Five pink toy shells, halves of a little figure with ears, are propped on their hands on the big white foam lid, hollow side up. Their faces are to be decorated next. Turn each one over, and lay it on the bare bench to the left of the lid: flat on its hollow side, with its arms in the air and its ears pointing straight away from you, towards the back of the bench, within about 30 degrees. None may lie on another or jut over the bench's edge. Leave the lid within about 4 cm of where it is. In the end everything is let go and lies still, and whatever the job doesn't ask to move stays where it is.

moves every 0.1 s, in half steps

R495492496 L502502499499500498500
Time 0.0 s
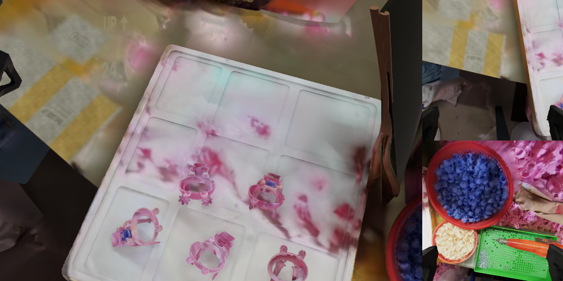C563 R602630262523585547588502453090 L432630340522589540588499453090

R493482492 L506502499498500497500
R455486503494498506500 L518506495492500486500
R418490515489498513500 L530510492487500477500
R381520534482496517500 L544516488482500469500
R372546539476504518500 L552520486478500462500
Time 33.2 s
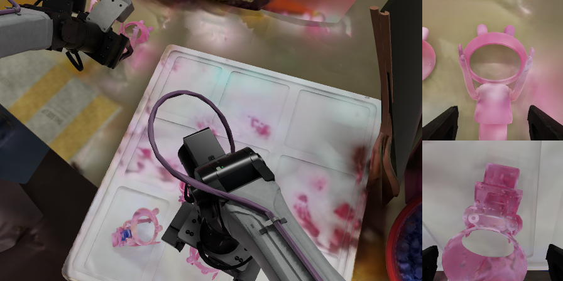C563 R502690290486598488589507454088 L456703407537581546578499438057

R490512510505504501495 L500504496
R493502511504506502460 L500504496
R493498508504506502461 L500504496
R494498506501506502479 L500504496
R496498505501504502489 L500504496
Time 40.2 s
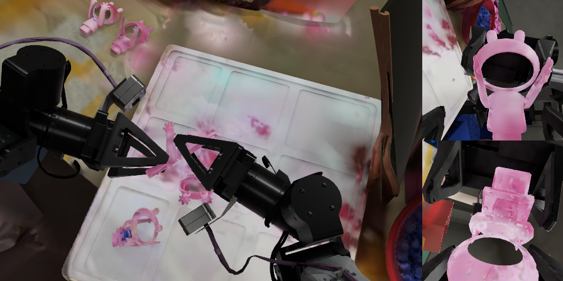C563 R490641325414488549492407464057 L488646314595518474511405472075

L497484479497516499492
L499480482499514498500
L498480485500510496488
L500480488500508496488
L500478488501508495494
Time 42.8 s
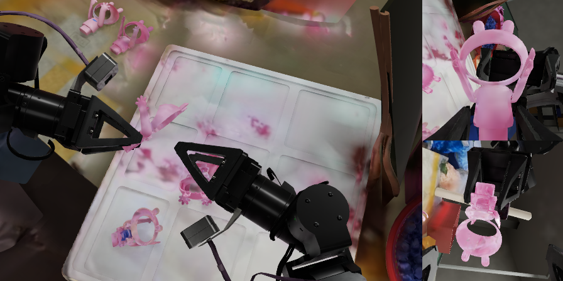C563 R491639320414494551492404474089 L478644324596522482515408465037

R481532495425506494500 L411530602541478516490
R480556505415508493500 L412546604541478523490
R482558508413512490500 L412552608543480531490
R483552503415512489500 L409552610545480534490
R484546496417514488500 L407556611545482539490
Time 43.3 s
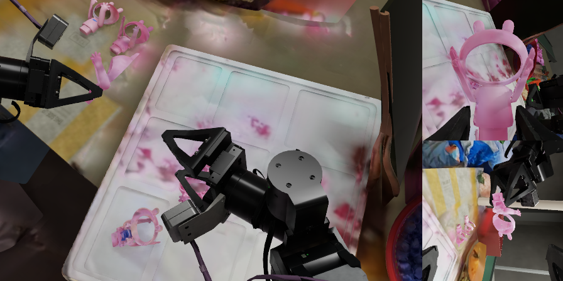C563 R487647323417520552488402519089 L461651347593537506535422448036

R487546489417514488500 L402560611542482541490
R487550482416516486500 L399564613539484544490
R489556476415516484500 L395564614536486546490
R492566470413516481500 L392568613533488550490
R493582465410518476500 L388570610532488551490
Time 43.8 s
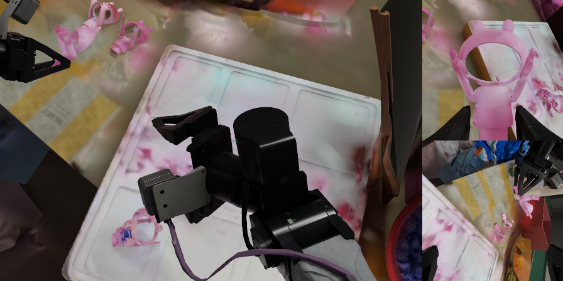C563 R484649324424545547487419557089 L441664369579556526558446439036

R497594455408520472500 L385576605528490553490
R500594447409520469500 L381578605528490553490
R504588438410520468500 L378582605525492555490
R508580433414520466500 L376586601523492556490
R509580428416522465500 L381592589517494555490
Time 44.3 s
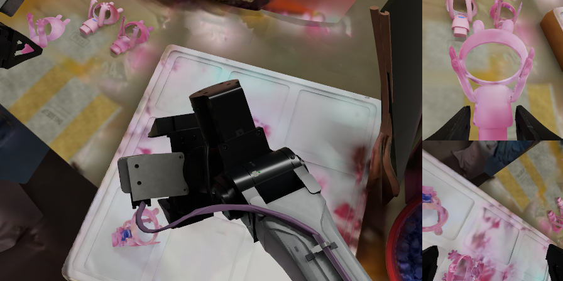C563 R482659320437572530487453587089 L420681388557573538574475438036

R510580421419522463500 L385598580516496553490
R509586419424520463500 L404598562512498544490
R507588420431518464500 L419596549509498536490
R505582433444514470500 L443578533506498527490
R504576442457510477500 L461560525506500519490
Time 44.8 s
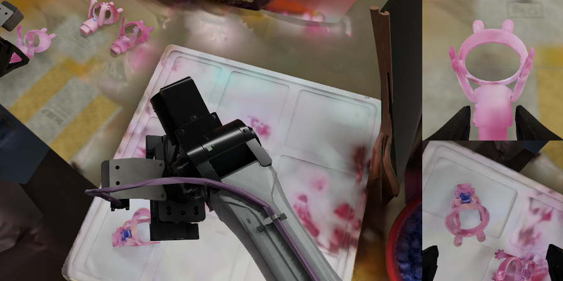C563 R481672312453588509492485599089 L407699396540582541578493438036

R505556453470506485500 L473536520507500512490
R503538466479502491500 L478522515507500508490
R504526470483500494500 L483516510503498505490
R505526472484498493500 L484516504
R505526472484498493500 L484518500
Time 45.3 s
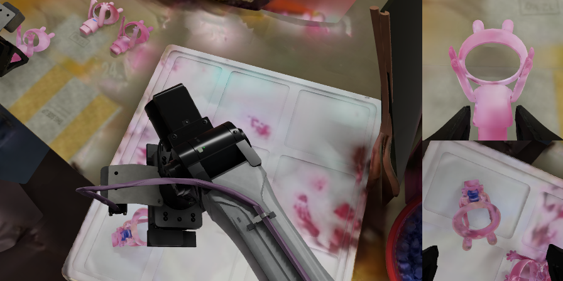C563 R481674310455589507494490599089 L406701399538581544578498437036

R503524473485498495500 L486518499
R503524473485498495500 L486518499
R503524473485498495500 L488516500
R503524473485498495500 L493510500
R503524473485498495500
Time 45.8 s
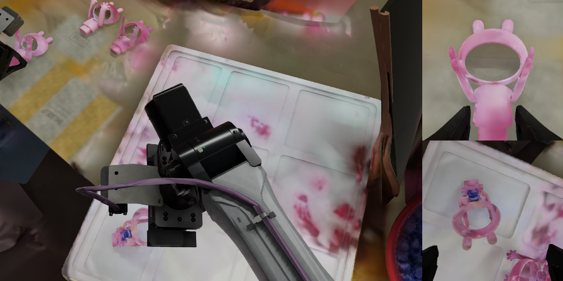C563 R481674311456589507495490599089 L404704398537582543579498438036

R503524473485498495500 L499496503
R502524471485498495500 L499496503
R502524471485498495500 L501496502
R501524474485498495500 L501496502
R503524477486498496500
R504522479486498496500
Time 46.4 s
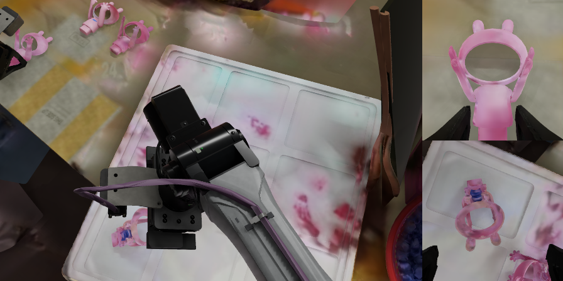C563 R481675310456590505495491599089 L404704398537582543579498438036

R502520480489498497500
R502518480489498497500 L499496503
R501518481489498497500
R502518480489498497500
R502518483489498497500
R501518481489498497500
R501518481489498497500
R502516483489498497500
R502516483489498497500
R502516483489498497500
R500514484492498498500
R500512484492498498500
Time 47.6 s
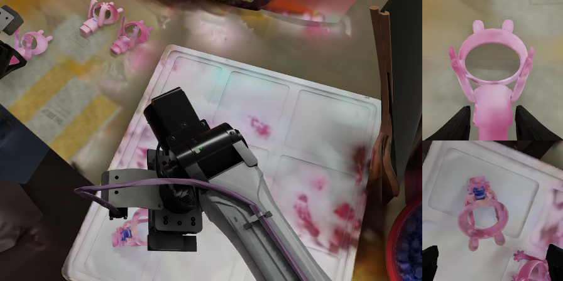C563 R482676309457590504494493600089 L404703399536582544578498438036

R499510487493498500500
R499508487493498500500
R494510490497496502500 L502500499500500500522
R489510493499496505500 L502500499500500500522
R479528487499494505500 L502500499500500500516
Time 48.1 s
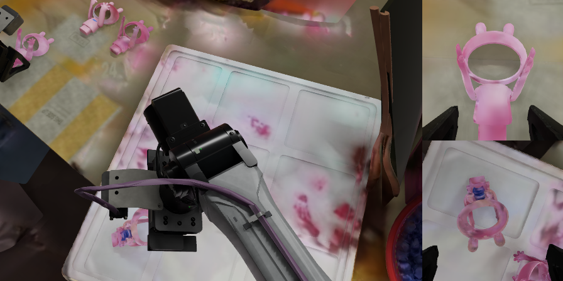C563 R482677309457590504494493600089 L404703399536582544578498438057

R469542478497490506500
R461554476498492508500 L500492500
R454558480501494509500 L500484500503500501500
R458552487503498510500 L502450496507504500500
R461538497506500510500 L505414493513506502500
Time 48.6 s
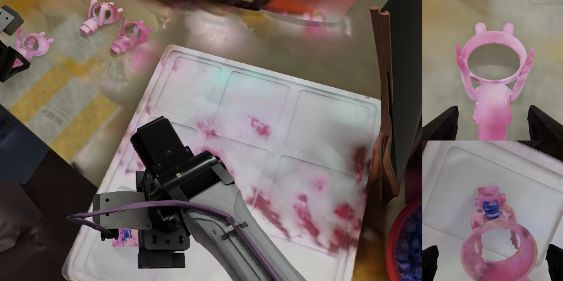C563 R476689305456590502491493599089 L404702398536582544578499438057

R471522503506500510495 L519384477522514501528
R481512504505500509495 L536364466530522499528
R489506502501500506460 L557376447533530497515
R493504495499500505461 L571398439534534494500
R495502491498500504479 L579422432535538493500
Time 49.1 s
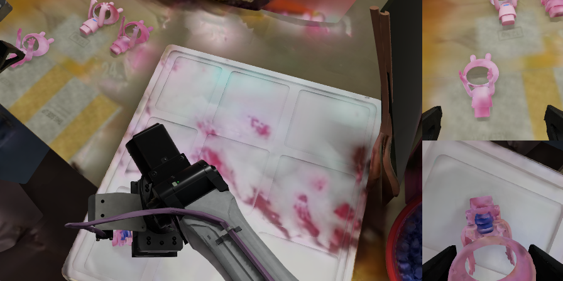C563 R474691307454588506493489599058 L408682391541574553570512430085

R497504490497500502488 L584428433538542494500
R497504490497498502488 L589426435543544494500
R497502490497498502488 L589422435547544494500
R497492490 L588424433549544493500
R497480490498498504490 L586428432549544493500
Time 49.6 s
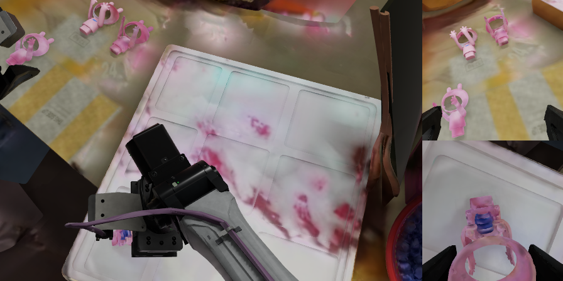C563 R473691307453588506493489599058 L422672378555561557553527420085

R498438492494510510490 L585434428549544493500
R501396495491522517490 L585438423549546493500
R506372499483544531490 L585442419547546494500
R508354502476560542490 L582442418549546493500
R518364503465574552490 L581446416549544493500
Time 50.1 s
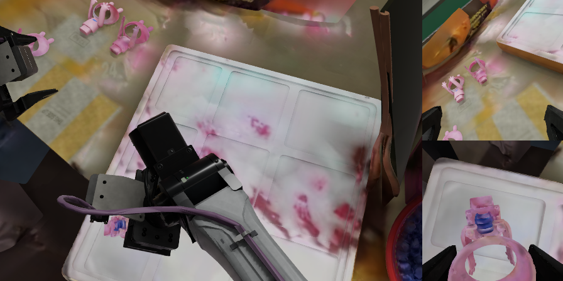C563 R474678307446584509515498599058 L436663364570545555533548419085

R524390505456580555490 L581450412547544494500
R525416499445580557490 L579454409547544494500
R519424501442580559490 L576458408547544494500
R517418502439576563490 L573462407547542494500
R517408502441574566490 L571464406546542492500
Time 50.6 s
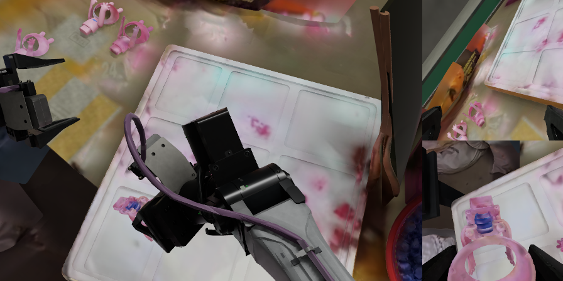C563 R480669306431571516557539572058 L451657348584530546515568428085

R520402502440568569490 L570466405548542491500
R522404499439564570490 L568466406548542491500
R524406498434560570490 L568468406548540491500
R527408494431554569490 L568468406548538491500
R527408491430548570490 L568472406547536489500
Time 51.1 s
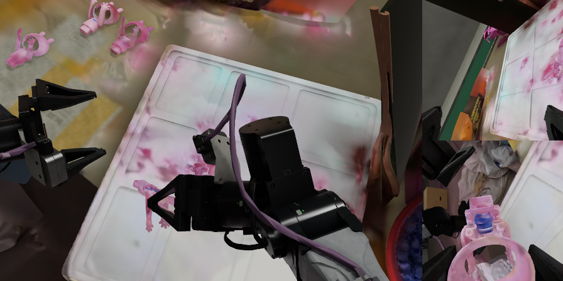C563 R485659304418553523557581517058 L465652331595516528501585447085

R527406491428544571490 L568474410547534489500
R523412496430536568490 L569476423544530488500
R519418501434528566490 L571476439543524487500
R506430510448518553490 L572482461534514487500
R499442514460512543490 L570488478526506490500
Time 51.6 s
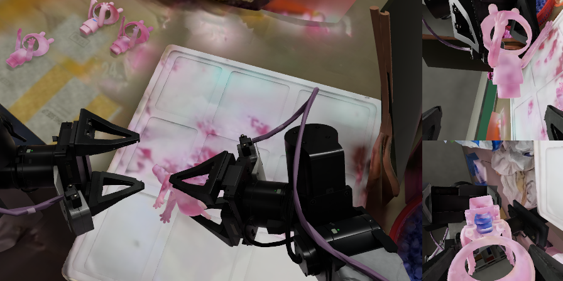C563 R489650305409534525524591466058 L482650316600507507495595468085

R492450514480504530490 L553486495518498492500
R493468511490500519490 L541478507514494492500
R495482507497498511490 L524472514513492490500
R499484505502498508490 L515476510509494492500
R500480504506498506490 L506484506506494494500
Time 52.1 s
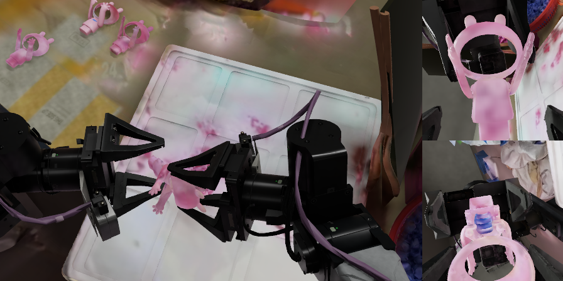C563 R487647306407529525515588456058 L488650316600506507497596473085

R499480503508498507490 L504484502504496495500
R499480503509498504490 L504486502504498495500
R501482502509496504490 L503486501504498495500
R501484502509496504490 L503486501504498495500
R501484502509496504490 L503486501504498495500
R501484502509496504490 L503486501504498495500
R501484502509496504490 L502488499504498495500
R501484502509498504490 L502488499
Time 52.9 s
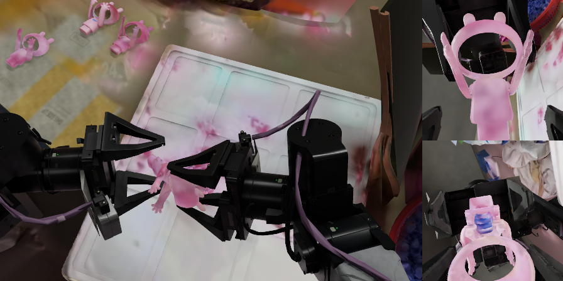C563 R487646306407528525515588455058 L488649316600505508497596473085

R501484502509498504490 L502488499
R501484502511498503490 L502490499
R501486502511496503490 L502490499
R501486502511496503490 L502490499
R501486502509498504490 L502490499
R501486502511498503490 L502490499
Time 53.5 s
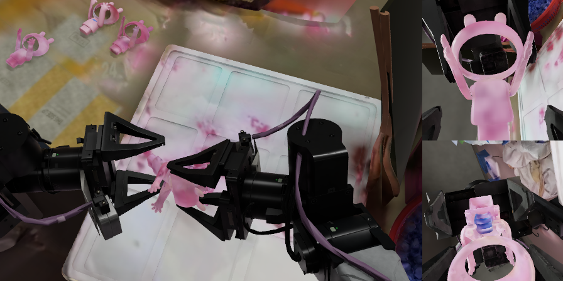C563 R487646306407527525514588456058 L488649316600504508498597474085

R501486502508498502490 L502492499
R503488501508496502490 L502492499
R503488501508496502490 L502492499
R501488502508496502490 L500494500
R501488502508498502490 L500494500
R503488501508498502490 L500494500
R503488501508498502490 L500494500
R501488502508498502490 L500494500
R503488501508498502490 L500494500
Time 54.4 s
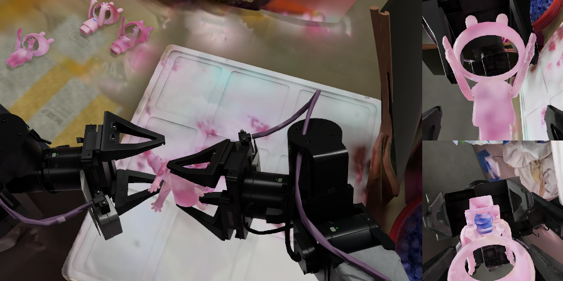C563 R487646306407527525514589456058 L489648316600504509499597475085

R503488501508498502490
R501488502508498502490
R500494500505498501490 L500498500500500500478
R500500500500500500490 L500500500500500500478
L500500500500500500460
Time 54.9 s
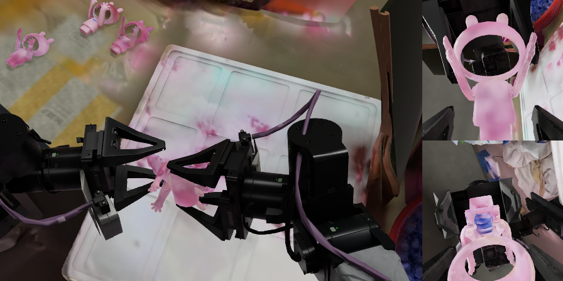C563 R487646306407527525514588455058 L489648317600504509499597475057

L500500500500500500460
L500500500500500500470
L500496500502500499486
L500496500502500499487
L500498500502500499487
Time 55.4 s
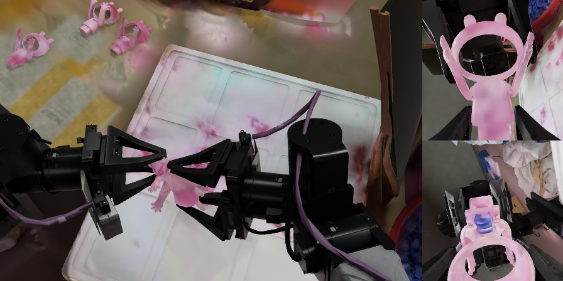C563 R487646306407527525514588455058 L489649316600504509498597475034

R500500500502500499532
R500500500502500499532
R500498500502500499521
hold
hold
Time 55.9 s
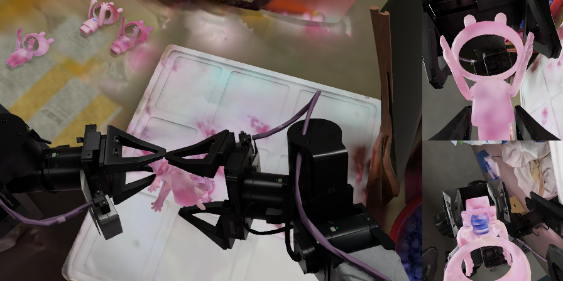C563 R487646306407528525514588454089 L489648317600503509499597475034

hold
R507496500 L488502500498500501490
R513494499 L479502500
R526494501504504491500 L452510521484490504490
R540494505506508483500 L428520539471480510490
R536498514509512467500 L416536562451472514490
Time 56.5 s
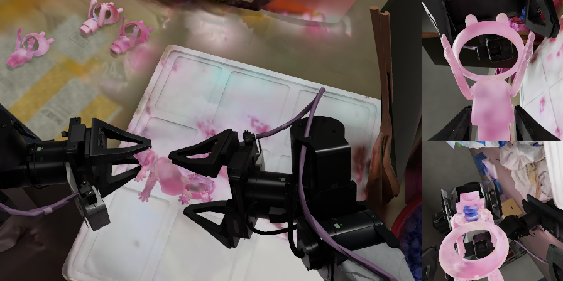C563 R489647307409532526518587455089 L481648322599505516500596472033

R531508517507516457500 L419540584439464514490
R517512518511514447500 L427554586429464513490
R511524515508510442500 L433552592426462512490
R503536510506506439500 L433558589426460508490
R502550508504502435500 L433562589425458506490
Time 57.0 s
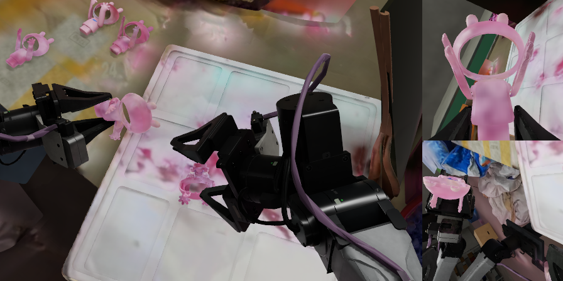C563 R492648313424554536540582459089 L466654342589521540507580441033

R507562505501502433500 L428566587425456506490
R511564503501500433500 L425564587427454505490
R512556500502496432500 L422564584430452503490
R513550499503492434500 L421568580431450500490
R517546497505490433500 L419574576431450500490
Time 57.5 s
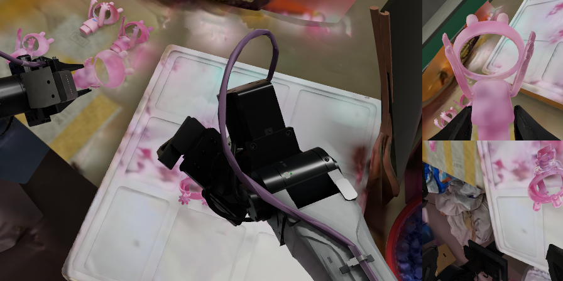C563 R491657315448578536568563463089 L451665361574542553528553420033

R519548494503488434500 L418576575433448499490
R521548493503486434500 L415578569433446499490
R522544494503486434500 L413580566435446498490
R525544495503484434500 L412586560437446499490
R525542495503482434500 L412592555437444499490
